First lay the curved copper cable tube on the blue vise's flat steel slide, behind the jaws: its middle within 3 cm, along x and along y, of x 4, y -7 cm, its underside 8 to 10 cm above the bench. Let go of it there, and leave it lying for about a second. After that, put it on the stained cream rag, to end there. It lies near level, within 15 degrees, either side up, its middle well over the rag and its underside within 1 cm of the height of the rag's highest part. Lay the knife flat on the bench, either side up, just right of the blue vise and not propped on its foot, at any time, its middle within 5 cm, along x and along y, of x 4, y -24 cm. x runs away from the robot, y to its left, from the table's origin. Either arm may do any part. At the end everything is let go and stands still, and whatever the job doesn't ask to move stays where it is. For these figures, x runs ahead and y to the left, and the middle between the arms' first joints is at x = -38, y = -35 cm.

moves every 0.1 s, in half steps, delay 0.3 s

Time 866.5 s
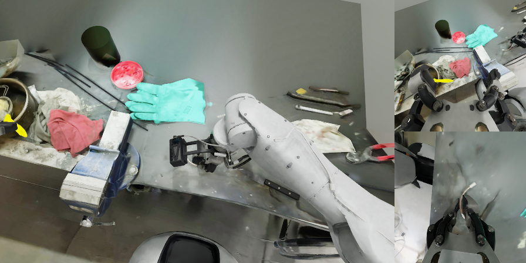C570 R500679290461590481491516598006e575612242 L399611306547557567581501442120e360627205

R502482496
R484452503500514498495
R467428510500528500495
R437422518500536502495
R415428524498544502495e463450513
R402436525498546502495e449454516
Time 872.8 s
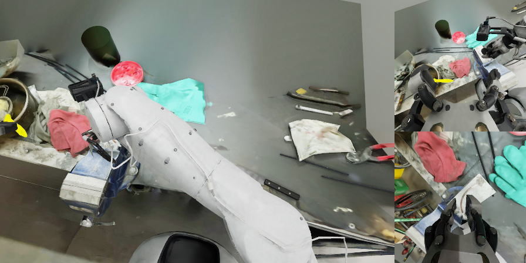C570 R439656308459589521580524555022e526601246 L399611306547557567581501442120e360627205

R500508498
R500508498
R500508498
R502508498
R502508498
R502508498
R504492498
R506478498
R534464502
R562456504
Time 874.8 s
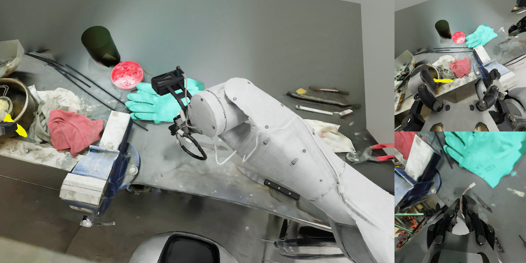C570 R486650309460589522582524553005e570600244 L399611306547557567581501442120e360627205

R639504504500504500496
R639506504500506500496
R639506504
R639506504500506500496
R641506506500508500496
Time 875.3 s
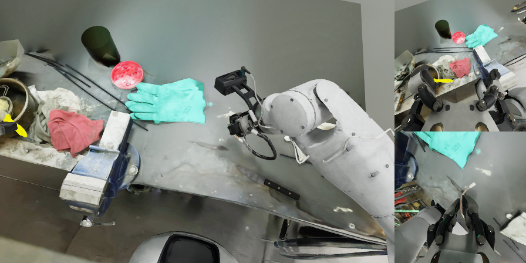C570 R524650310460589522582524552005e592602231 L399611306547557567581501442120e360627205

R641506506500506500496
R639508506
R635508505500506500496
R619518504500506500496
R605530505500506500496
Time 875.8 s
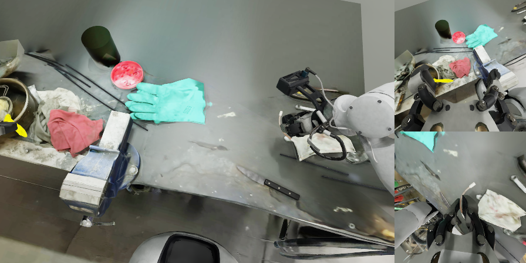C570 R559652311461589523583524550005e602603221 L399611306547557567581501442120e360627205

R574546503
R554558500
R528554498
R512546499e500502500
R504532500e498494502
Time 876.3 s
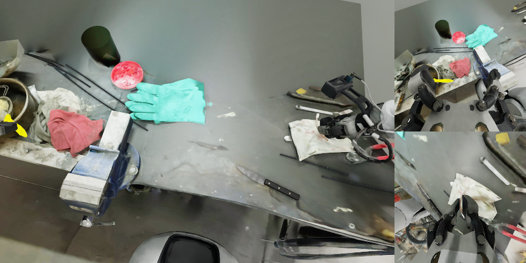C570 R584659312461589525585523548005e604605218 L399611306547557567581501442120e360627205

R504520498
R500506502
hold
hold
hold
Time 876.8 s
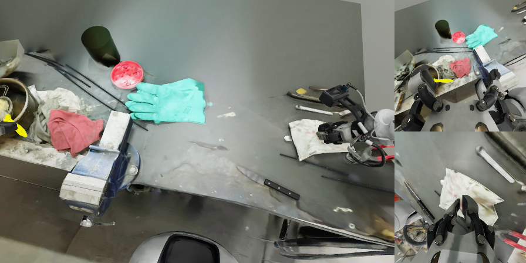C570 R587667311462589524585524547005e604607218 L399611306547557567581501442120e360627205

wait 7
R500500500500500500518
R500498500500500500518
R500496500500500500514
R500494500
R502474496
R504456494
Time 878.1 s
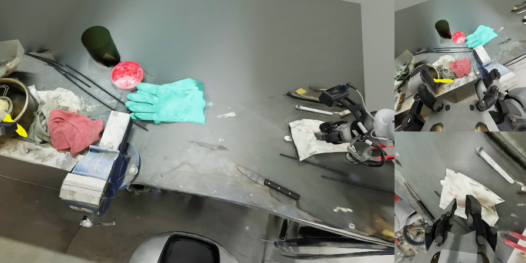C570 R587667311462589525585524547021e604606218 L399611306547557567581501442120e360627205

R504452496e503470492
R504460496e504470494
R506478496
R502492498
hold
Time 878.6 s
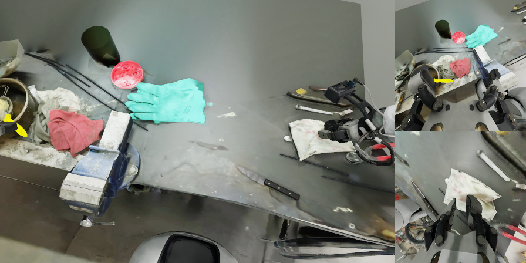C570 R587660310461589524585524547022e605603217 L399611306547557567581501442120e360627205

hold
hold
R489496489500496498520
R480496477500490494520
R461494457499478486512
R448492440499470482500
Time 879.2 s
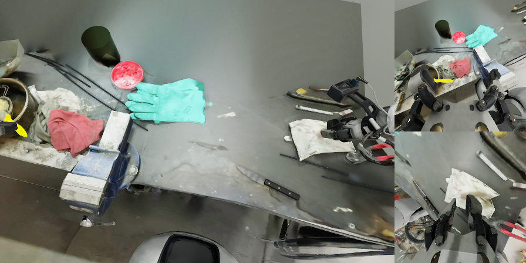C570 R587659310462589524585523547026e605601216 L399611306547557567581501442120e360627205

R429496425500460478500
R422504415500456476500
R420524413498454476500e507478479
R424538417498456474500e501480490
R441544430498462476500
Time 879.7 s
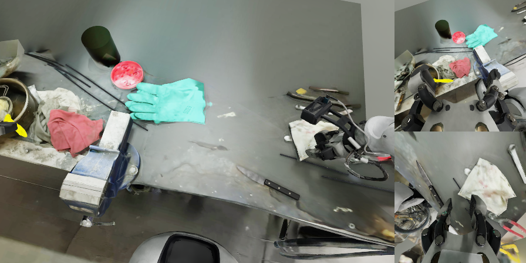C570 R576658298469594517576513564042e609599210 L399611306547557567581501442120e360627205

R450544445499466482500
R463536462499478488500
R472530472500486494500
R487514487500494498500e496488502
R496506494e496486502
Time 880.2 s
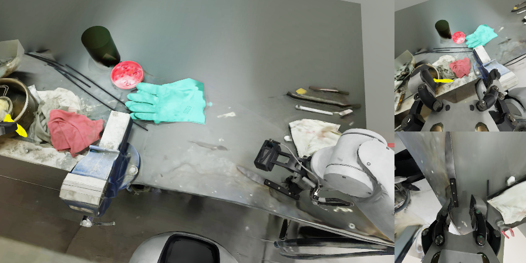C570 R559668279486599507548501588042e609596209 L399611306547557567581501442120e360627205

hold
hold
hold
hold
hold
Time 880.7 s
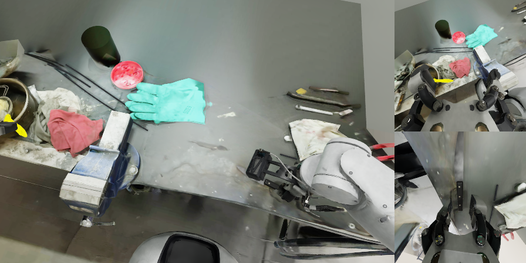C570 R556670276488599506545500590042e609595209 L399611306547557567581501442120e360627205

hold
R494512498
R490524499
R494534496
R496536496
R498530496
R500522496
R500510498e496492504
R500504500e496488504
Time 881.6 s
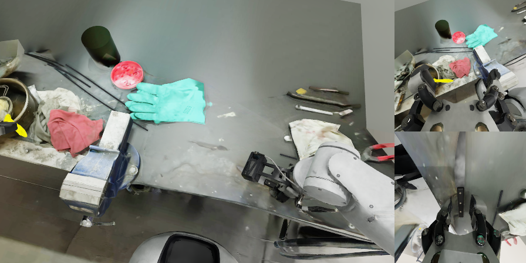C570 R554676276487599507545500590042e608597211 L399611306547557567581501442120e360627205

hold
hold
hold
R502500500500500500460
R502502500500500500460
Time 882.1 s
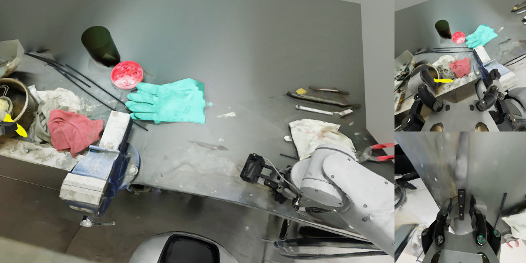C570 R554678276488599506544500590042e608596211 L399611306547557567581501442120e360627205

R502502500500500500472
R500500500500500500485
R500500500500500500485
R502502500500500500485
R500488500
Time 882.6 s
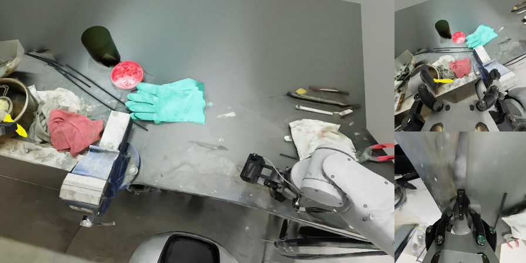C570 R554678276487599506544500590016e608596211 L399611306547557567581501442120e360627205

R500474500
R482450507
R465434515
R426444529
R397464539
R379484541
R377496541
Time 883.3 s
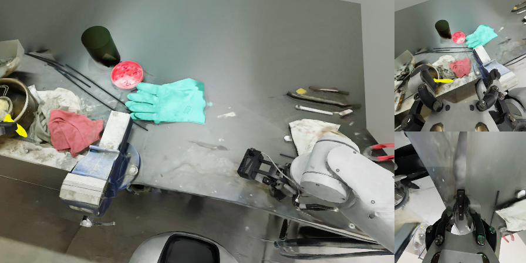C570 R549669277487599505545501589016e605593214 L399611306547557567581501442120e360627205

R372500539
R372498539
R378498539
R384500536
R402514529
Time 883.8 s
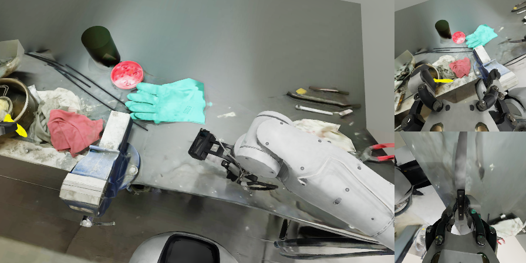C570 R523666287488599506545500589016e588589232 L399611306547557567581501442120e360627205

R415526524
R443540516e439514520
R465548509e457514513
R488542503
R494532498
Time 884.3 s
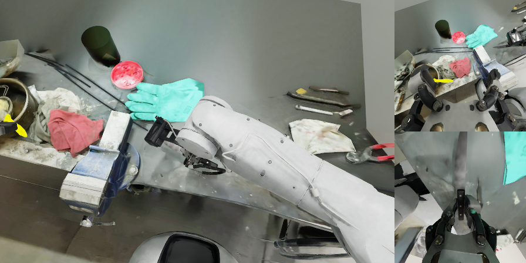C570 R496668295488599506544500590016e565592245 L399611306547557567581501442120e360627205

R498522498
R498516498
R498506500
hold
hold
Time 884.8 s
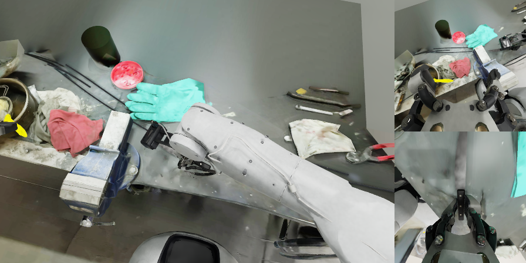C570 R492677297487599506544500590016e560595246 L399611306547557567581501442120e360627205

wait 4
R500500500500500500527
R500500500500500500527
R500488500500500500521
R500478500
R498458500
R498444500
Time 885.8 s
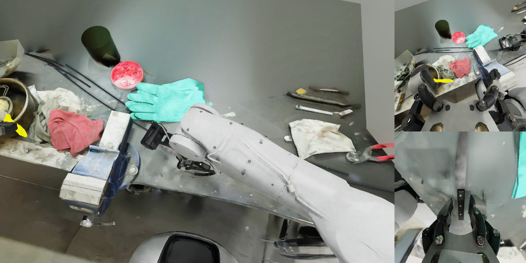C570 R492678297487599506544500590038e559595247 L399611306547557567581501442120e360627205

R498436502
R500438502
R502452502e497462490
R502464502e493464490
R504482504
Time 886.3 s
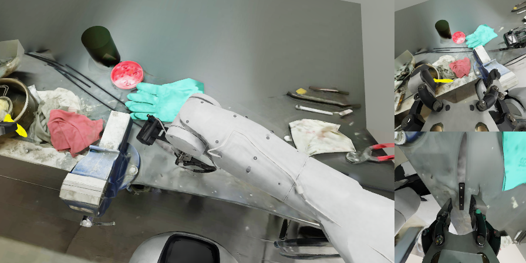C570 R492667296488599506544500590041e560590245 L399611306547557567581501442120e360627205

R500494502
hold
hold
hold
hold
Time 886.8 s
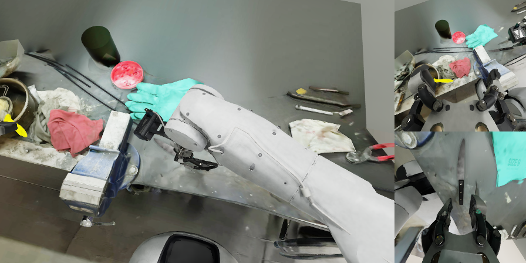C570 R492661297487599506544500590041e559585244 L399611306547557567581501442120e360627205

hold
hold
hold
hold
hold
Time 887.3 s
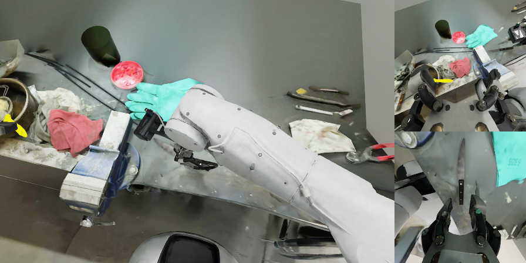C570 R492661297487599506544500590041e559585244 L399611306547557567581501442120e360627205

hold
hold
hold
hold
hold
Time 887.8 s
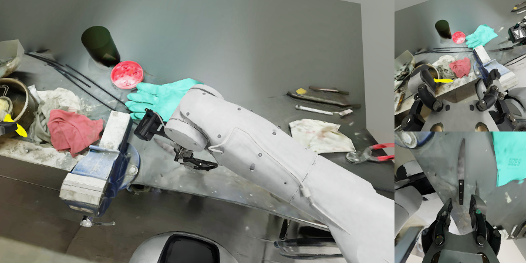C570 R492661297487599506544500590041e559585244 L399611306547557567581501442120e360627205

done
